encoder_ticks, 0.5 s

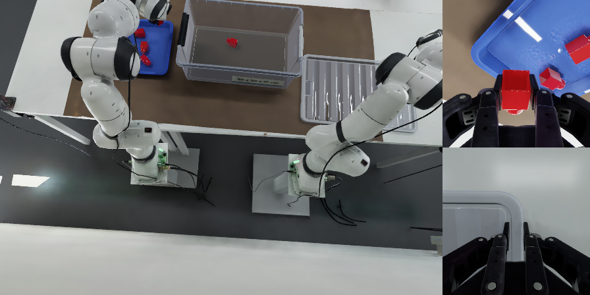R joints -34 35 -17 -94 29 137 -64, 521 -929 20, 26 -1 -97, -2 -100 0, 21. L joints 2 9 -13 -116 24 135 110, 635 400 131, 22 25 -94, -75 67 0, 32. Camera -277 30 1180, 26 1 -97, 8 -100 1
1662,2445,1855,973,2376,3604,1320,21,2069,2154,1905,733,2324,3586,3297,32

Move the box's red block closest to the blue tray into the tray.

1662,2445,1855,973,2377,3604,1320,0,2104,2214,1937,640,2392,3779,3389,0
